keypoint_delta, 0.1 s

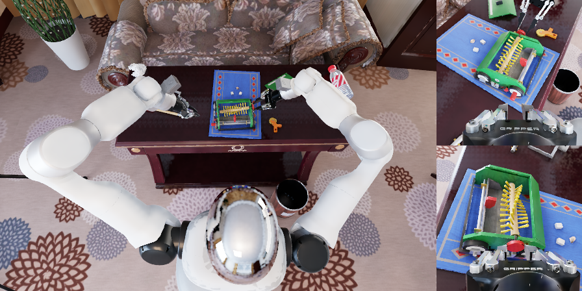R 178 978 715, -58 80 17, -8 -26 96, 29. L -86 882 607, 51 82 28, 48 0 -88, 23. Camera 1054, 0 89 46, 100 -1 0

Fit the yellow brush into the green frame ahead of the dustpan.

R504509500493488528498503471 L500500500502500496498500504
